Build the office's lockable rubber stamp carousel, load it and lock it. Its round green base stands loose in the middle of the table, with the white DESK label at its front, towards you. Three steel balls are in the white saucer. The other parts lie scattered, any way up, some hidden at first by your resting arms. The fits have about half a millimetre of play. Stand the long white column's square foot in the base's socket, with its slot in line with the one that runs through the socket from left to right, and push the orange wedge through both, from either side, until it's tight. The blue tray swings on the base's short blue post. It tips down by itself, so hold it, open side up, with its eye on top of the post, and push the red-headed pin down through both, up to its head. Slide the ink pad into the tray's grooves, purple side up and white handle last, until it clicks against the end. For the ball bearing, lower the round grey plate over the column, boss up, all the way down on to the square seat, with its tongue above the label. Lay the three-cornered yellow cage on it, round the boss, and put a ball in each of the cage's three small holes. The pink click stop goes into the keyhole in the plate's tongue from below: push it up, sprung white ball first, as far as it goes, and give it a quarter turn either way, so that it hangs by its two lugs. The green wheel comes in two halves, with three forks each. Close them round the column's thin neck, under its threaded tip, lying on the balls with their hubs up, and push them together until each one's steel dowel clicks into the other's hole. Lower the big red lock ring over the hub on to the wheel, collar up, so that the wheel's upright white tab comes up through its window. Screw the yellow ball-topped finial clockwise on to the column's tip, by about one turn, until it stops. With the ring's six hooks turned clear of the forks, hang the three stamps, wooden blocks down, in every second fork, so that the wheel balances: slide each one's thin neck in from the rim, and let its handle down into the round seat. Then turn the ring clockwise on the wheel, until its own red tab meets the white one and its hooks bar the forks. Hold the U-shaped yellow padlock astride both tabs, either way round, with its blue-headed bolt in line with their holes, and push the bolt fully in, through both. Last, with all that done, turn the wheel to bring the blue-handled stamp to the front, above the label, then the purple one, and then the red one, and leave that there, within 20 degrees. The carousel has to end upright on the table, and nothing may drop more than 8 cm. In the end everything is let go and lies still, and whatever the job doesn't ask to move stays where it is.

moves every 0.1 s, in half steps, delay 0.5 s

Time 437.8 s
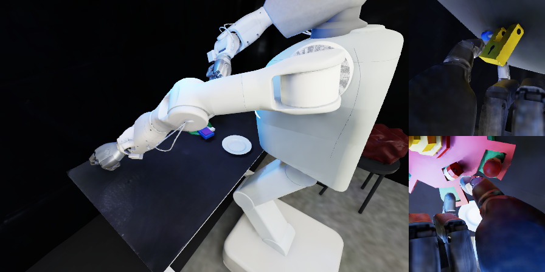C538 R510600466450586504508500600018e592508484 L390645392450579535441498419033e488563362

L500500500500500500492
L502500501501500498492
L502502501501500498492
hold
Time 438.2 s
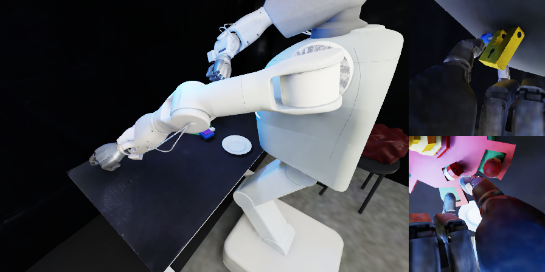C538 R510600466450586504508500600018e592508484 L390646393450579535441498419022e490566363

hold
hold
hold
L503472502
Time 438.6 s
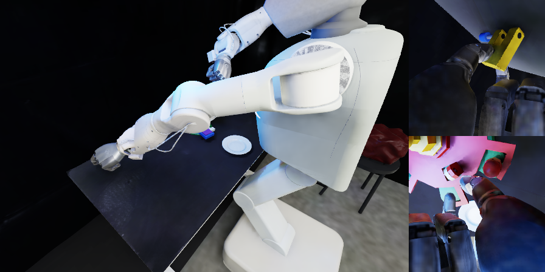C538 R510600466450586504508500600018e592508484 L390646393450579536441499419011e489565363

L506444505500502500492
L526428519500512503492
L554434535499520502492
L565434540500524503492
L569436545500526503492
L570436546500526503492e503420485
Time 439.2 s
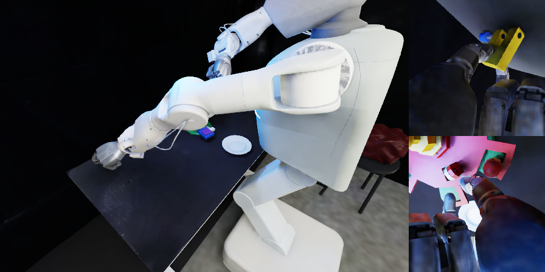C538 R510600466450586504508500600018e592508484 L391643394451579536440500420011e488560361

L572436548500526503492e507424490
L573438549499526502492
L571438549499526502492
L571438549500526503492
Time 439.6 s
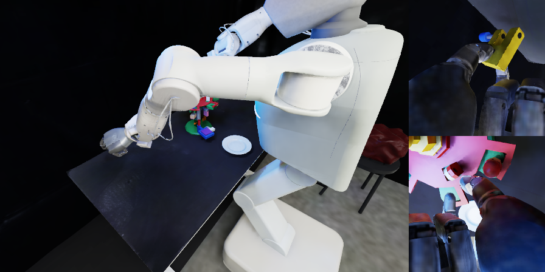C538 R510600466450586504508500600018e592508484 L404630401457579543428499430011e484540354

L573438549500526503492
L573438549500526503492
L572438550502528501492
L572440550500528500492
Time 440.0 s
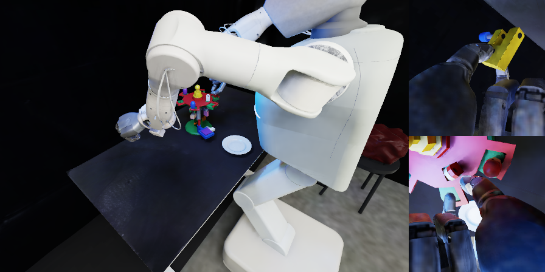C538 R510600466450586504508500600018e592508484 L420618411466579550416498446011e485525351

L573438549499526502492
L575438550500526503492
L575440550500528503492
L575440550499528502492
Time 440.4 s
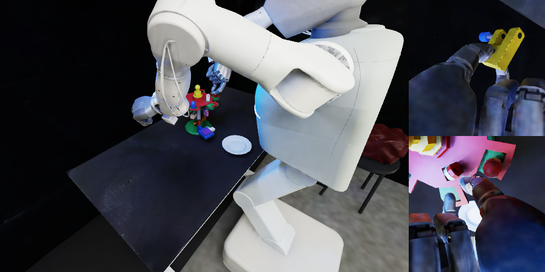C538 R510600466450586504508500600018e592508484 L436605422476579556407498464011e489513350

L574440552499526502492
L574440552500526503492
L575440550502528501492
L575440550500528500492
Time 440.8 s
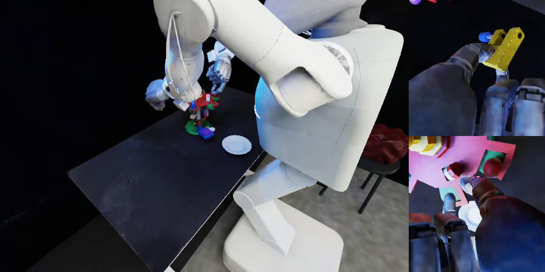C538 R510600466450586504508500600018e592508484 L453593432488579560401498483011e494502349

L573440549500526503492
L542464528500514503492
L508490506
hold
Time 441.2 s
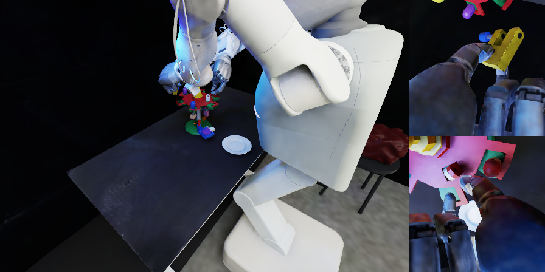C538 R510600466450586504508500600018e592508484 L469581443500579561400497503011e500495349

hold
R500476500500500500492
R500450500500500500492
R499440502499500502485
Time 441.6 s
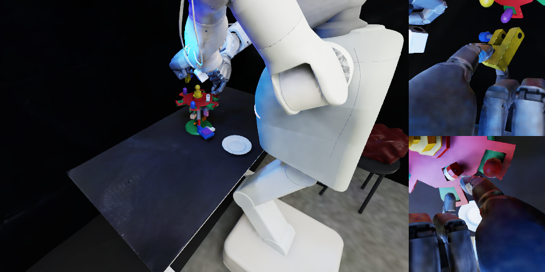C538 R510600466450586504508500600018e592508484 L481572451508580560402496518011e504490349

R500442500500500500489
R500468500
R500492500
hold
hold
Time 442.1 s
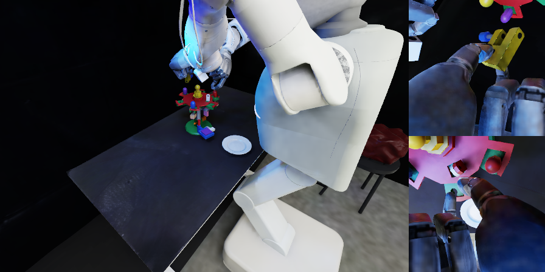C538 R510593466449586504508501600006e594505483 L481572451508580560402496518011e504490349

hold
R498500499497500500500e499502502
R493498500494506501500e499504502
R484498501492516501500e499506504
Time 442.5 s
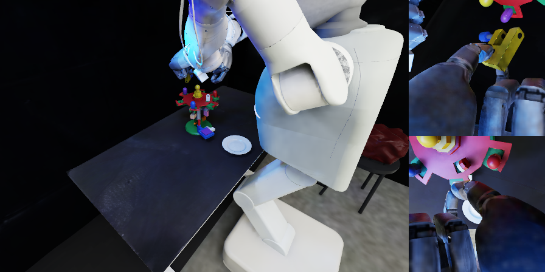C538 R510588466450586504508500600000e595501481 L481572451508580560402496518011e504490349

R476496502487526501500e499508504
R471494506482532501500e498510506
R466494510479538502500e498512509
R464494516477544498500e498514509
R462496522475548497500e498516509
R462498529471554496500e499518512
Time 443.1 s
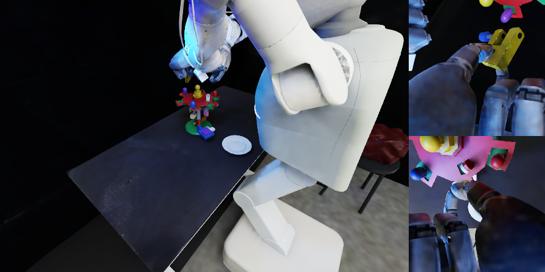C538 R508587466450586504516505599000e595502482 L481572451508580560402496518011e504490349

R464502536468558494500e501520513
R469506542467560491500e499520512
R476512547465562487500e499520512
R482518549463562483500e499522512
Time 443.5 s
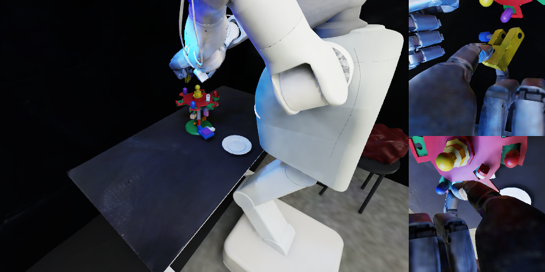C538 R500586468451587505545520587000e595505483 L481572451508580560402496518011e504490349

R489526549463562480500e501524513
R497532548461562476500e501524513
R508536543459560475500e502524511
R516538536458556472500e502524511
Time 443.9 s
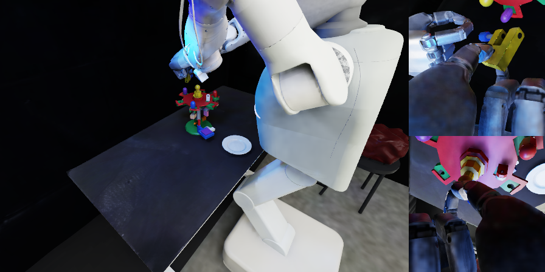C538 R493587475459591503578534552000e595509486 L481572451508580560402496518011e504490349

R522540528457552471500e502524511
R524540518455548470500e500524510
R527538510455544470500e500524510
R529534501455538470500e503522510
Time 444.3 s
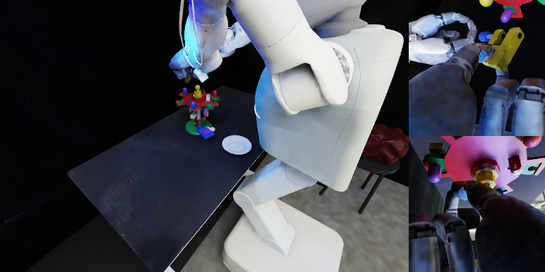C538 R492592485473596491596527501000e595514488 L481572451508580560402496518011e504490349

R531530495456534472500e503522510
R528524488457530474500e504520508
R526518485459526475500e502520507
R523510482461520479500e502518507
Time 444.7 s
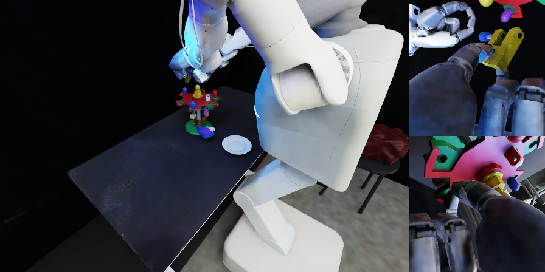C538 R496600489487593467591498459000e595518490 L480572451508580560402496518011e504490349

R520506483466516482500e504516505
R516504485470514483500e502514504
R512500487473512485500e502512504
R510498490479508492500e502510504
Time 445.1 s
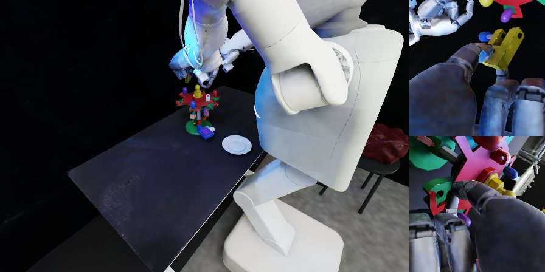C538 R502605487494580440575464445000e596523492 L480572451508580560402496518011e504490349

R508500493485506494500e502506501
R504500495491504496500e500504500
Re500502500
hold
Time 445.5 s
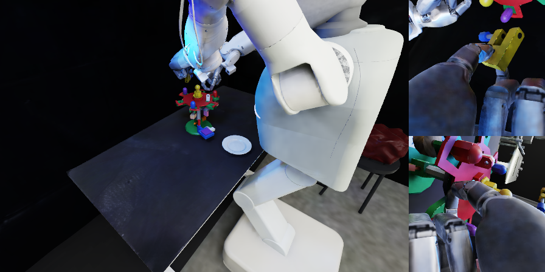C538 R505605484495563422563441449000e596526493 L480572451508580560402496518011e504490349

hold
hold
hold
L515500511e498502509
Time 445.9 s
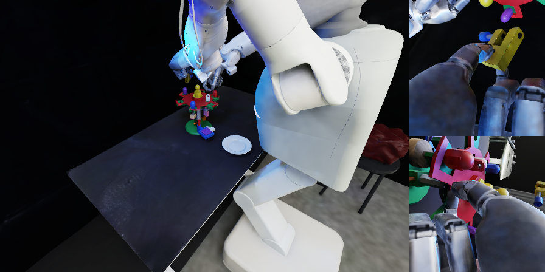C538 R507605482495555417558434453000e596527494 L480572451508580560402496518011e504490349

L545500530496500505492e499504529
L571502542495500506492e500504544
L561502532496500505492e502504538
L528502513e500502517
L505502504
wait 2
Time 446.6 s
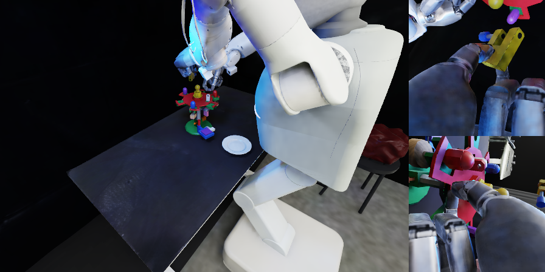C538 R507605482495555417558434453000e596527494 L487571455506580559402494517011e504491352

hold
hold
L511522508e494510518
L541566525502500497492e485534561
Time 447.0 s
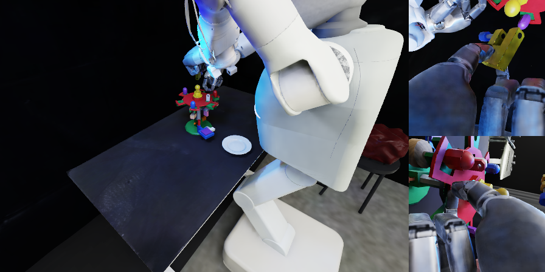C538 R507605482495555417558434453000e596527494 L492571458504581558402493517011e504492358

L570598534503502492492e482556589
L564582524502502494492e487550572
L530536510e495524531
L506508502
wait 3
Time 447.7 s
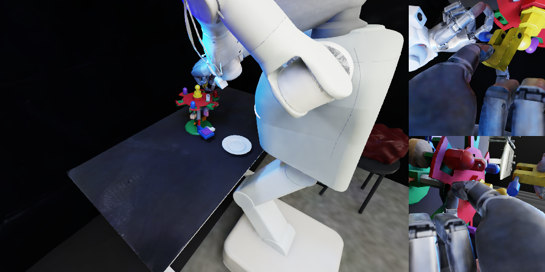C538 R507605482495555417558434453000e596527494 L501585463507580560402495518011e502498368

L499504502
L500506503
L500508503
L500508503e518488516
L500506503e523484519
L500504503
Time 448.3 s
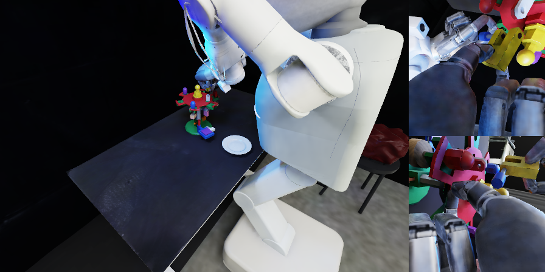C538 R507605482495555417558434453000e596527494 L504588464507580560402496518011e501501371

L499508502
L500508503
L502506501e517490515
L502506501e518490516
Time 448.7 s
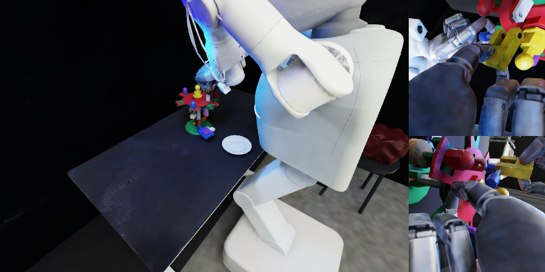C538 R507605482495555417558434453000e596527494 L504590464508580560402496518011e502500374

L500506503
L500508503501500498492
L500506503
Le508494506
